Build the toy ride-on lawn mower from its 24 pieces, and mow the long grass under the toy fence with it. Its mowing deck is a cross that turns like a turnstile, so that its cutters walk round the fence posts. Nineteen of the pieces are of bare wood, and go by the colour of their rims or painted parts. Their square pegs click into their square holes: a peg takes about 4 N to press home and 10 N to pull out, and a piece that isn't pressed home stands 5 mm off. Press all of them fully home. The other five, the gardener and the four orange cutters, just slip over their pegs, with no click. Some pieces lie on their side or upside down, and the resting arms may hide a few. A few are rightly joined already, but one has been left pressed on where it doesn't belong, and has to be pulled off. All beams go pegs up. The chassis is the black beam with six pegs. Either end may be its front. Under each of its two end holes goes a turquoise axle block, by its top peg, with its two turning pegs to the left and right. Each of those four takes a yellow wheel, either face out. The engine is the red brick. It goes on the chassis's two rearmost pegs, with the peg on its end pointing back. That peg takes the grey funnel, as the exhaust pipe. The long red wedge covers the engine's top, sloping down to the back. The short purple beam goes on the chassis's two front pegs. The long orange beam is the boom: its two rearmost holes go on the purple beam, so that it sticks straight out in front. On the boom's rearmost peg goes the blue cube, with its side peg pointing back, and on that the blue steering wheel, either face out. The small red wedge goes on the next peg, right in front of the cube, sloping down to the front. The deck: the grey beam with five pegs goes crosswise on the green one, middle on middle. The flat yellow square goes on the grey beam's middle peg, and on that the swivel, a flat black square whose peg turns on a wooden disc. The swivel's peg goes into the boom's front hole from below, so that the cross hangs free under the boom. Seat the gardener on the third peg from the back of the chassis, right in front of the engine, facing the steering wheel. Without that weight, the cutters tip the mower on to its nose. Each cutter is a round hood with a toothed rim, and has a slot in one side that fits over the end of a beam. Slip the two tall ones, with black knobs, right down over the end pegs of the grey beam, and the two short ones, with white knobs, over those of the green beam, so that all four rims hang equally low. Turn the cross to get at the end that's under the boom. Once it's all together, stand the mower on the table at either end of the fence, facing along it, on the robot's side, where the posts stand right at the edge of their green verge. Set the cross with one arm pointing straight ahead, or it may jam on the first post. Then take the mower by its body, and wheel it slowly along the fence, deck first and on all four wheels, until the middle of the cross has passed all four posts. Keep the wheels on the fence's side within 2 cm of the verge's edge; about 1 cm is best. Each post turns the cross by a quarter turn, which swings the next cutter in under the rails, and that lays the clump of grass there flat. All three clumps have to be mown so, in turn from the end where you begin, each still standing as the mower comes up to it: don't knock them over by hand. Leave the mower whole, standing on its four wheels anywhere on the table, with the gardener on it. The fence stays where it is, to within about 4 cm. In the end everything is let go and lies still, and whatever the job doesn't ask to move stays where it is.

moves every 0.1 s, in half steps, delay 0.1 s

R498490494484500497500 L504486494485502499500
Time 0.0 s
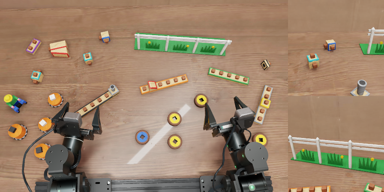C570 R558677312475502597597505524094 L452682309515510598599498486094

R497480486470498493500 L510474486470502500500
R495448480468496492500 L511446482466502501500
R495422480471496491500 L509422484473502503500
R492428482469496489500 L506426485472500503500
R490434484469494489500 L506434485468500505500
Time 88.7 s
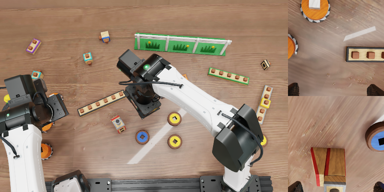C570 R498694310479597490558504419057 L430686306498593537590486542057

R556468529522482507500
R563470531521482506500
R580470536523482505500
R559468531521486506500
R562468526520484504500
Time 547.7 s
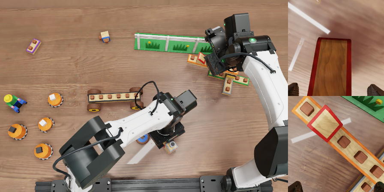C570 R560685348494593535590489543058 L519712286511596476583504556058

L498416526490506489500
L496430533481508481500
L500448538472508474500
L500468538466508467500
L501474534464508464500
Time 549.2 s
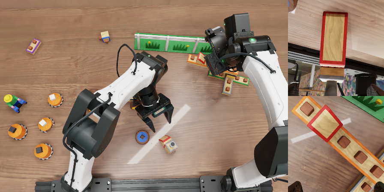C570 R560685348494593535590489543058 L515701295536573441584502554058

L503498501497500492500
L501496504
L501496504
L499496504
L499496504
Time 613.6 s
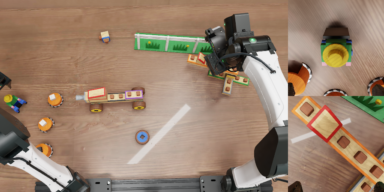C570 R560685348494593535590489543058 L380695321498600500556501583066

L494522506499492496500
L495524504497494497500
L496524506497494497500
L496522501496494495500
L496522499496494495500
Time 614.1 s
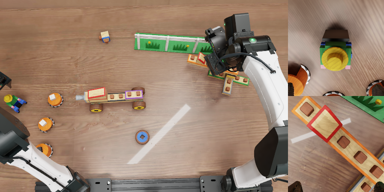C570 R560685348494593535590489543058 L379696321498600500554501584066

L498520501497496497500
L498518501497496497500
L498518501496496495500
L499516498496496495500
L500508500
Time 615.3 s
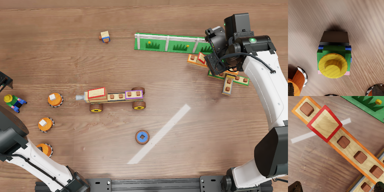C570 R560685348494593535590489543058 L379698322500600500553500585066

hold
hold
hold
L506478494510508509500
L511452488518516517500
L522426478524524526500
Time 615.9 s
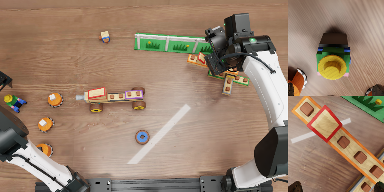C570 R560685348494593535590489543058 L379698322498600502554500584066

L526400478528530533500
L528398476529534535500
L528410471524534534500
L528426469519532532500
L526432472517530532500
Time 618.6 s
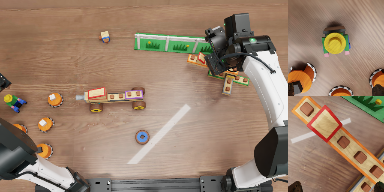C570 R560685348494593535590489543058 L381689319492599509563498578066

L482528515489480487500
L480530515490480489500
L482530510490482489500
L485526507494486494500
L487522506499490496500
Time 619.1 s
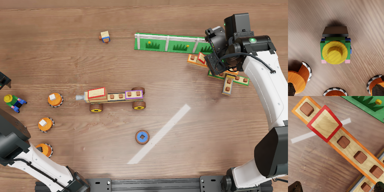C570 R560685348494593535590489543058 L380694321499600501556500583066

L489522506499492496500
L491526503497492497500
L492532503496494495500
L494530502496494495500
L497528499496494495500
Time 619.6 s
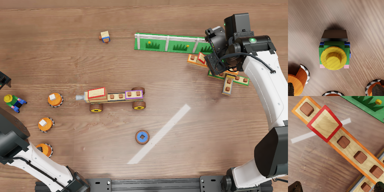C570 R560685348494593535590489543058 L379695322498600502555500583066

L497526497496494493500
L498524494494494494500
L499524496494494494500
L499522496496494493500
L497516499496496495500
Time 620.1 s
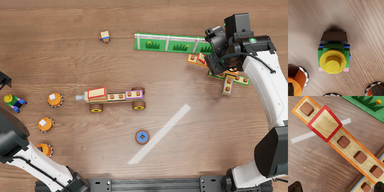C570 R560685348494593535590489543058 L379697322499600500554500584066

L497506499
L496498499
L496494499
L496494499
L494494502
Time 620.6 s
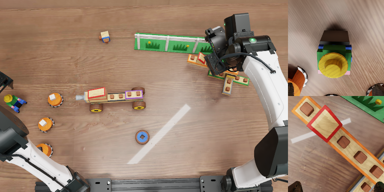C570 R560685348494593535590489543058 L379699322500600499553501585066

L496496501
hold
hold
hold
L504474494510508509500
L509450489519516519500
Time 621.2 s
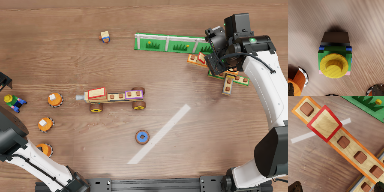C570 R560685348494593535590489543058 L378698322499600500553500585066

L521424480524524526500
L526400478527530531500
L528398478529532535500
L531410475526534533500
L533424472519534532500
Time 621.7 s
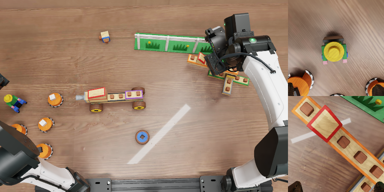C570 R560685348494593535590489543058 L381682319481596521565496576066

L531432475517532530500
L523458482510524522500
L517482488504516511500
L513500494499510504500
L511506496499508503500
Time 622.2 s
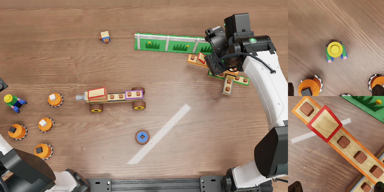C570 R560685348494593535590489543058 L384672316472591531573499568066

L509504495499506503500
L511506494499506503500
L509500497
L506494500
L503492501
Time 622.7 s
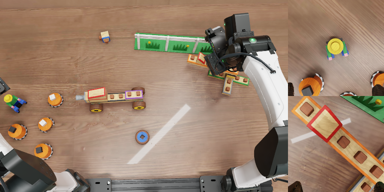C570 R560685348494593535590489543058 L384673316472591531574500567066

hold
hold
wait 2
L493522504492490490500
L486544509484482478500
L479564518479476469500
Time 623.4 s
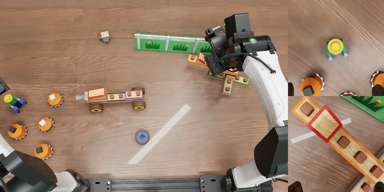C570 R560685348494593535590489543058 L385675315475593527573499568066

L471570527478472467500
L472564529480470471500
L474554528481470475500
L478538522486474484500
L481534519489478485500
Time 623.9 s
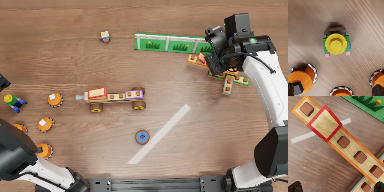C570 R560685348494593535590489543058 L381689319492599509562498578066

L485530518489480487500
L485532518490482489500
L486532515490484489500
L489528512493488492500
L491524510496490495500
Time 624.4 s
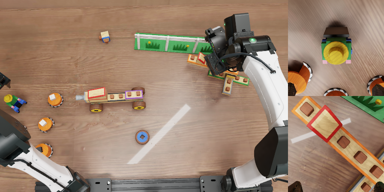C570 R560685348494593535590489543058 L379694321498600502556500583066

L492524507497492497500
L494526506497492497500
L495532504496494495500
L497530503494494496500
L500530500494494494500
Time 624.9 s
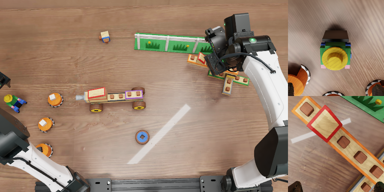C570 R560685348494593535590489543058 L379694322498600502555500584066

L500528500494494494500
L500526500494496496500
L500526500494496496500
L500526500494496496500
L500522500496496495500
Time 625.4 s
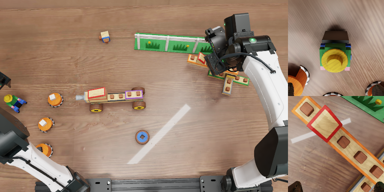C570 R560685348494593535590489543058 L379696322499600501554500584066

L500512500
hold
hold
hold
L504474494510508509500
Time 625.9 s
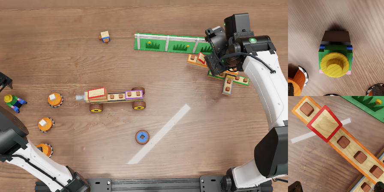C570 R560685348494593535590489543058 L379698321500600499553501585066

L509448489518516517500
L521418480524526526500
L522386484531532534500
L521382482531534536500
L522394478527534535500
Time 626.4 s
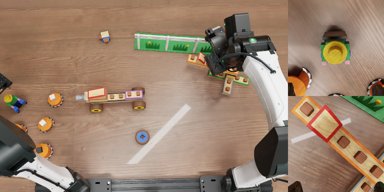C570 R560685348494593535590489543058 L381687319486598515562496579066

L523410475522532535500
L523418475520530533500
L517442482512522523500
L511464488505514513500
L504484494501510508500
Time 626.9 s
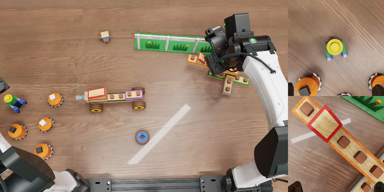C570 R560685348494593535590489543058 L384674316473591530572499569066

L505490496499508504500
L505490496501506504500
L505488496501504504500
L502488495
L503488497
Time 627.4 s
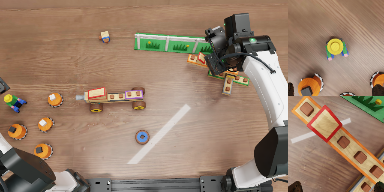C570 R560685348494593535590489543058 L384674316473591530574500568066

L503490497
L502496499
hold
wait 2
L493524504492492490500
L484546510484484478500
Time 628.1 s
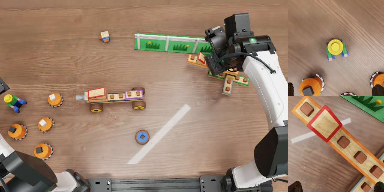C570 R560685348494593535590489543058 L385673315472591531574500567066

L477564518480478471500
L468566530480472471500
L470558529480470473500
L470550529483470476500
L474536524489474485500
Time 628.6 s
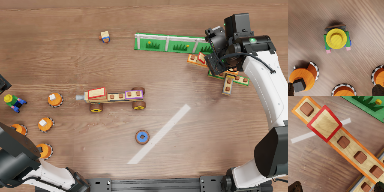C570 R560685348494593535590489543058 L382687318490599510565498576066

L477532520491478486500
L479526520490480489500
L481528519490482491500
L482530517493482492500
L486524513496486495500
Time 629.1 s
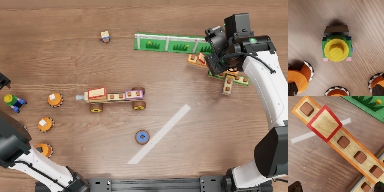C570 R560685348494593535590489543058 L380693320498600502557500582066

L487520511499490496500
L489520510499492498500
L491522510499494498500
L492528507497494497500
L492526507497494497500
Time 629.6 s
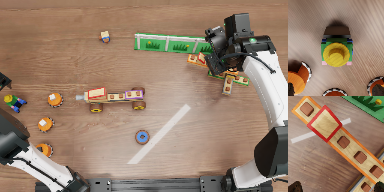C570 R560685348494593535590489543058 L380695321499600501555500583066

L493526504497494497500
L493520504499494496500
L493518504499494496500
L495518504497496497500
L495518504
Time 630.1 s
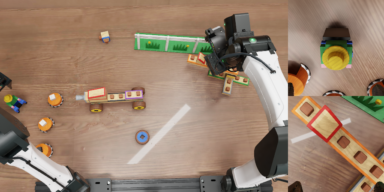C570 R560685348494593535590489543058 L379696321499600500555500584066

L495514504
L495504504
L496496506
L496494506
L495496504
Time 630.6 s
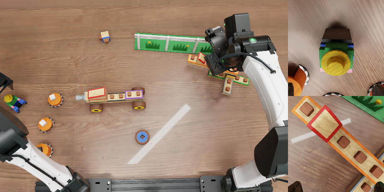C570 R560685348494593535590489543058 L379698321500600499553501585066

hold
hold
hold
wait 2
L506474494510508509500
L511450488518516517500
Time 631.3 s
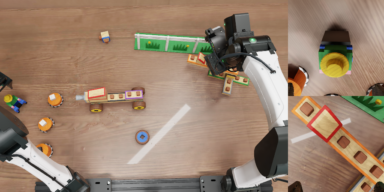C570 R560685348494593535590489543058 L378698322499600500553500585066

L525424479525524523500
L530400475529530530500
L531398473528532533500
L531410468524532532500
L531424468519530532500
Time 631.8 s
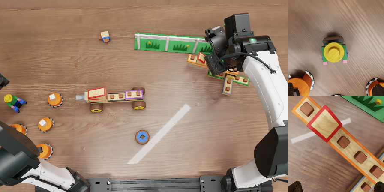C570 R560685348494593535590489543058 L381681319481596521565496576066

L530432471517528530500
L523458475509520520500
L515482482501514510500
L511502488497508503500
L511508490496506501500
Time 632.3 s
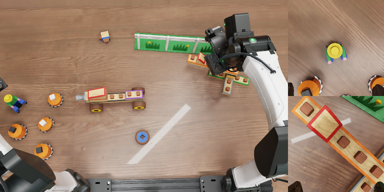C570 R560685348494593535590489543058 L383672317472591531573499568066

L511508490
L509508489
L508502491
L504496494
L503492497
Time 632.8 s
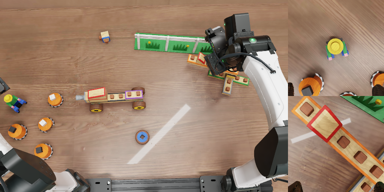C570 R560685348494593535590489543058 L384674316473591530574500567066

L502494499
hold
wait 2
L491522505494492489500
L484544510487484479500
L479564518479476469500
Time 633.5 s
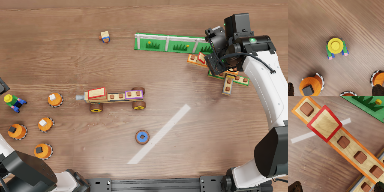C570 R560685348494593535590489543058 L385675315475593528573500568066

L474568528476472468500
L470562531480470471500
L470554529482470477500
L476538523488476483500
L481534519489478485500
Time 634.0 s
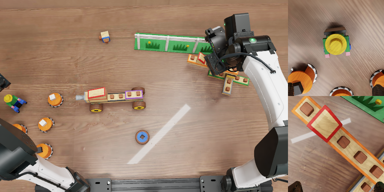C570 R560685348494593535590489543058 L381689319492599509563498578066

L484528516489480487500
L485530518490482489500
L486530515490484489500
L489526510494486494500
L491524510497490497500
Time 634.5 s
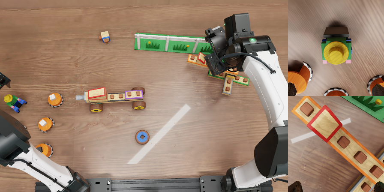C570 R560685348494593535590489543058 L379694321498600501556500583066

L492524507497492497500
L494530506496494495500
L496534506496494495500
L495530504496494495500
L498526501496494495500
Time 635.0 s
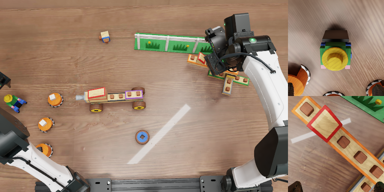C570 R560685348494593535590489543058 L379695322498600502555500584066

L500526500496496495500
L502526499496496493500
L501526497494496494500
L501524497494496494500
L501520497494496496500
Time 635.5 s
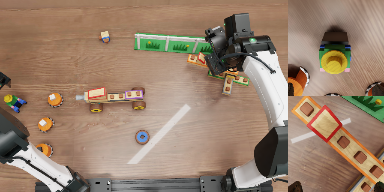C570 R560685348494593535590489543058 L379697322499600501554500584066

L499510498
hold
hold
hold
L503474497510508509500
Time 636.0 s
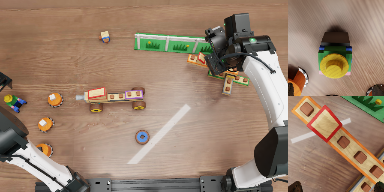C570 R560685348494593535590489543058 L379698322500600500553500585066

L509450490518516517500
L520420483525524525500
L522388484532530533500
L521382482532534538500
L525394479527534537500
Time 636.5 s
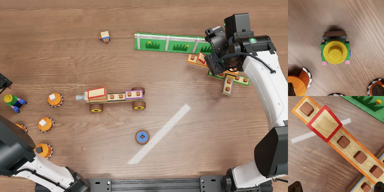C570 R560685348494593535590489543058 L381687319486598515562497579066

L524410477522532535500
L522418478520530533500
L516444484512522523500
L509466490507516515500
L505486496503510508500
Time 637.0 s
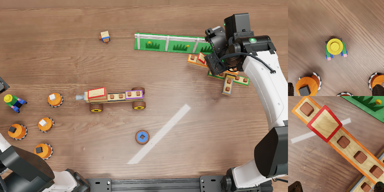C570 R560685348494593535590489543058 L384674316473592530572499569066

L505490496502508506500
L505488496502506506500
L505488496502506506500
L503486497502504506500
L501486497504502505500
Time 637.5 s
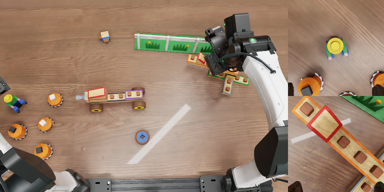C570 R560685348494593535590489543058 L384674316473591530574500567066

L502492499
hold
hold
hold
L491522505492492488500
L484544510484484478500
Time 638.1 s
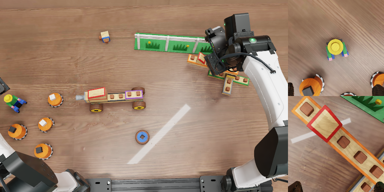C570 R560685348494593535590489543058 L385673315472591531574500567066

L477562520479476469500
L472566529479472469500
L472562531480470471500
L474552528481470475500
L478538522488476483500
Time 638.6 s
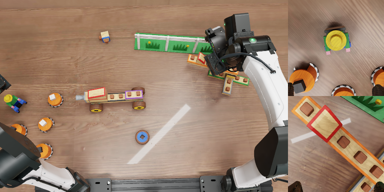C570 R560685348494593535590489543058 L382687318490599511565498576066

L481534519489478487500
L482528517490480489500
L483530518490482489500
L486530515490484489500
L489526512493488492500
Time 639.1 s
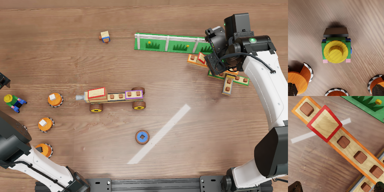C570 R560685348494593535590489543058 L380693321498600502557500582066

L491522510497490497500
L492522507497492499500
L495526504497492497500
L496530506496494495500
L499530503496494495500
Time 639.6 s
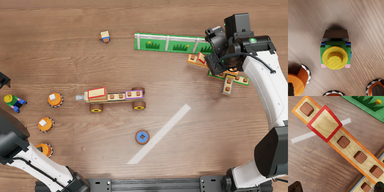C570 R560685348494593535590489543058 L379694321498600502555500583066

L500530500494494494500
L499526498494496494500
L501526497494496494500
L502524499494496496500
L501522497494496496500
